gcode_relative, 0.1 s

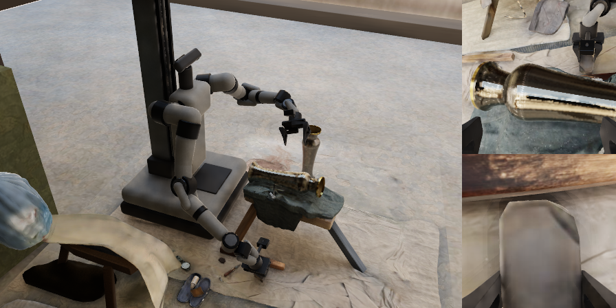R 493 -318 36, 14 37 -92, 99 -9 11, 49. L 500 62 442, 25 -85 -46, -95 -11 -30, 79. Base. Camera 798 -1384 1372, -31 76 -56, 93 38 0

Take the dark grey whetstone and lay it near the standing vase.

T1 G91 G1 X-3.9 Y0.5 Z11.8 A-0.8 B-0.8 C0.7 S7.9
T2 G91 G1 X0.0 Y0.0 Z0.0 A0.0 B0.0 C0.0 S79.8
